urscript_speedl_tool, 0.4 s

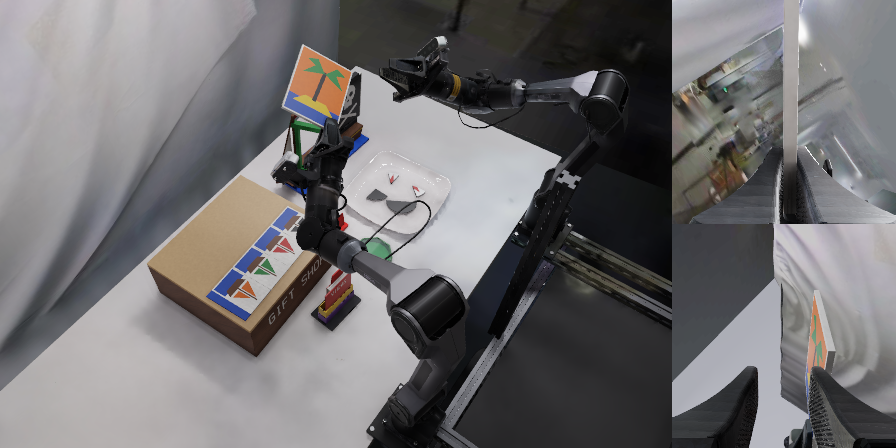R 106 704 929, -88 -44 -16, -47 84 28, 27. L -13 729 791, 7 -28 96, 46 -84 -28, 6. Camera 1158, 0 79 61, 100 0 0

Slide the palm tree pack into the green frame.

speedl(in_tool([-0.063, 0.072, 0.087, -0.03, -0.05, -0.01]), a=5) # right
rq_move(186) # right
speedl(in_tool([0.000, 0.000, 0.000, 0.00, 0.00, 0.00]), a=5) # left
rq_move(255) # left
